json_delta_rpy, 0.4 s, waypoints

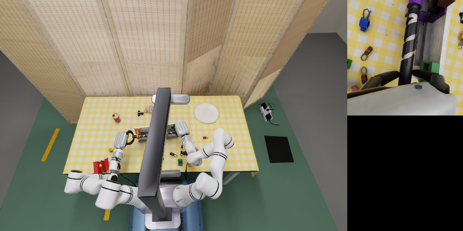R 431 -94 198, 17 35 -92, 94 21 25, 22, tips -7 78 132, -5 124 139, -14 89 85, -32 88 81, -51 93 79. L 407 198 195, 40 -73 -56, 86 8 51, 22, tips 13 73 133, 16 119 139, 20 86 84, 37 87 77, 56 94 73. Camera -163 -44 1365, 53 -3 -85, -5 -100 1

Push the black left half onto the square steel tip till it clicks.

{"right": {"position": {"x": -0.2, "y": 4.1, "z": -1.0}, "rotation": {"roll": 0.0, "pitch": 0.0, "yaw": -0.1}, "grip": 0.00, "thumb": {"thumb_x": 0.1, "thumb_y": -0.2, "thumb_z": 0.1}, "index": {"index_x": 0.0, "index_y": -0.8, "index_z": -0.3}, "middle": {"middle_x": 0.0, "middle_y": 0.0, "middle_z": 0.1}}, "left": {"position": {"x": 0.0, "y": -0.1, "z": -0.5}, "rotation": {"roll": -0.6, "pitch": -0.3, "yaw": 0.5}, "grip": 0.00, "middle": {"middle_x": 0.0, "middle_y": 0.0, "middle_z": -0.1}}}
